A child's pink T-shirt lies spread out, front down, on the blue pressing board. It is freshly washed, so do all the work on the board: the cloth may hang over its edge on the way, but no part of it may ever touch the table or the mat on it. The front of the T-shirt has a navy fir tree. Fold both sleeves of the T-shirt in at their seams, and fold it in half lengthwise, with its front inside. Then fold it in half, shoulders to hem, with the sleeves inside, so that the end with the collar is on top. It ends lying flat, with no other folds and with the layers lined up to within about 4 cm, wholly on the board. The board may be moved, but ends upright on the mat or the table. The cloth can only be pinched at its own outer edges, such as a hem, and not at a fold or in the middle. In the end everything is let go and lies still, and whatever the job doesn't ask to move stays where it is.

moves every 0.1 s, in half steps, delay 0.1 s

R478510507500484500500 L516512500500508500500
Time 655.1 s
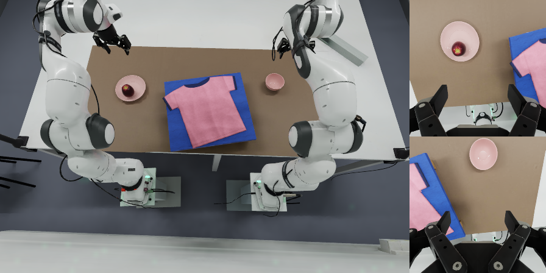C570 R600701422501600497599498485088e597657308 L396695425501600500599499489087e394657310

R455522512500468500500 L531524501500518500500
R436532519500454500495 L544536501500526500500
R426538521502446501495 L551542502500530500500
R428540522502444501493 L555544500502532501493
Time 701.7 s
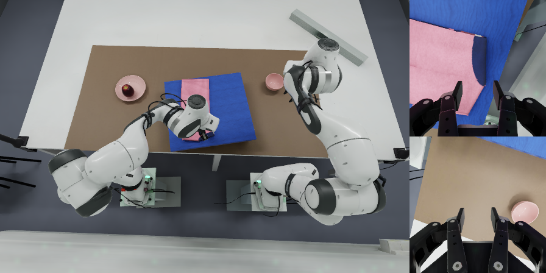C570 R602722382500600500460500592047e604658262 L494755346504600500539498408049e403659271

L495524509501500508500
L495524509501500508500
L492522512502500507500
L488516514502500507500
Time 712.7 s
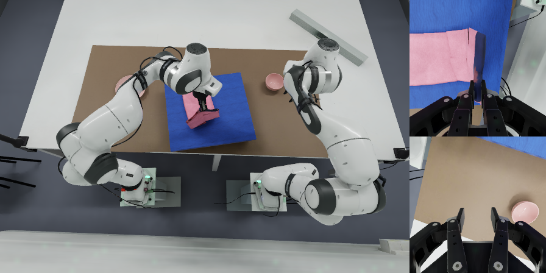C570 R602722382500600500460500592047e604658262 L495720367505599486520485403012e405656294

L480466594492510503490
L482476598490510502490
L482484601490510502490
L483496599490512502490
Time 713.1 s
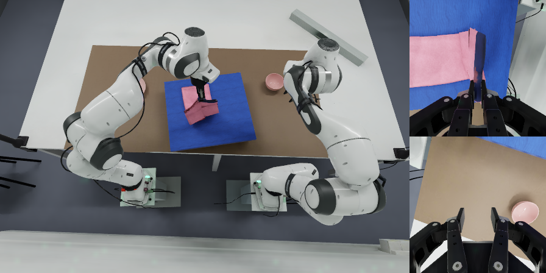C570 R602722382500600500460500592047e604658262 L493717379505598482515481403012e407658306

L483504596490512502490
L484514592490512502490
L484522589492512501490
L484530583492510501490
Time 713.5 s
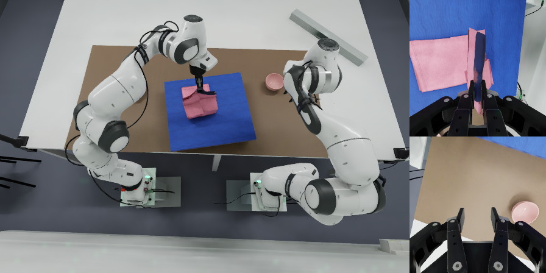C570 R602722382500600500460500592047e604658262 L492720392505597476509476403012e409662320

L483536581492510501490
L482542577492510501490
L481544574493510502490
L481546571493510502490
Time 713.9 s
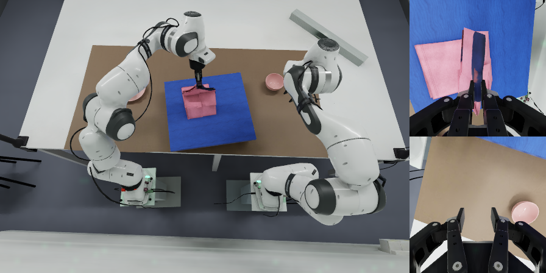C570 R602722382500600500460500592047e604658262 L491728403506595471504471405012e411667332

L481546568493510502490
L482546564493508499490
L482546564493508499490
L482546561493508499490
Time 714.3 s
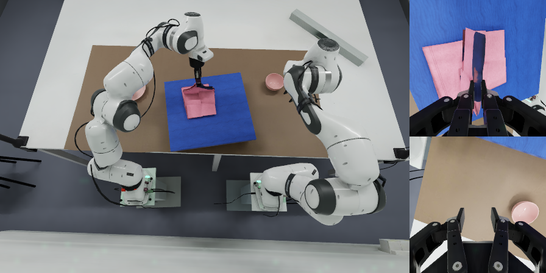C570 R602722382500600500460500592047e604658262 L490738412506594466500466406012e413674341

L483542557494510500490
L485528545496508502490
L487522539497506503490
L487514534
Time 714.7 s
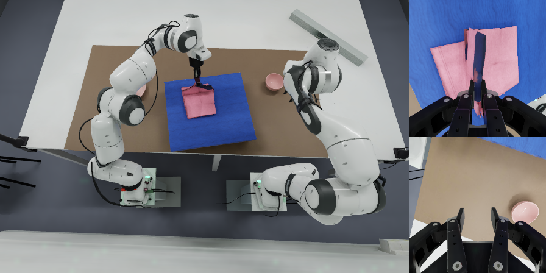C570 R602722382500600500460500592047e604658262 L489747418507592461496462408012e414681349

L487510531500504503490
L485504524
L483504523502504504490
L483506523502504504490
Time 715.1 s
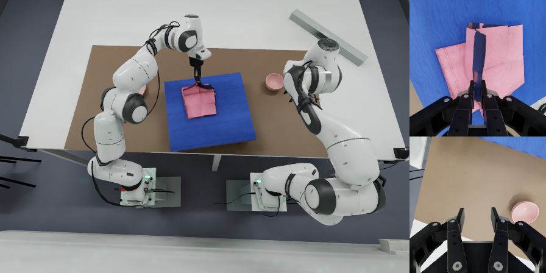C570 R602722382500600500460500592047e604658262 L489750421508591460494460408012e415685352

L483510523502504504490
L483514523502504504490
L483516523500504506490
L483518523500504506490
